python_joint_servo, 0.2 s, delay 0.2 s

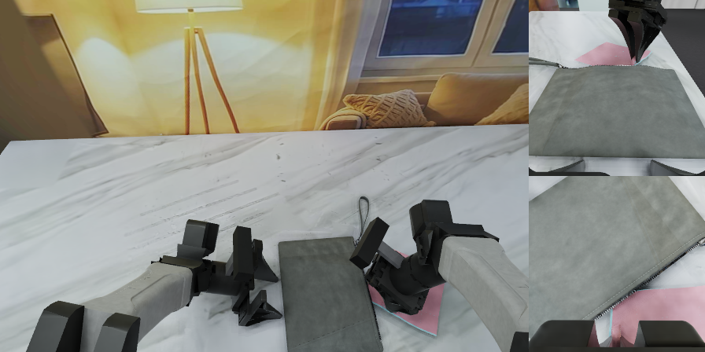R joints -6 119 91 -50 -21 -60, 422 -241 26, 23 33 -91, 83 -56 1, 7. L joints -13 132 89 -13 63 53, 455 -19 10, 5 -93 -37, -100 -5 0, 74. Camera 102 -7 696, 71 0 -70, -2 -100 -2
right.servo_j([-0.102, 2.079, 1.583, -0.865, -0.362, -1.046])
right.gripper.move(0.007)
left.servo_j([-0.224, 2.306, 1.559, -0.230, 1.104, 0.926])
left.gripper.move(0.074)

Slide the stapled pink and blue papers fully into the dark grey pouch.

right.servo_j([-0.088, 2.019, 1.501, -0.889, -0.385, -1.176])
right.gripper.move(0.000)
left.servo_j([-0.230, 2.320, 1.534, -0.211, 1.095, 0.925])
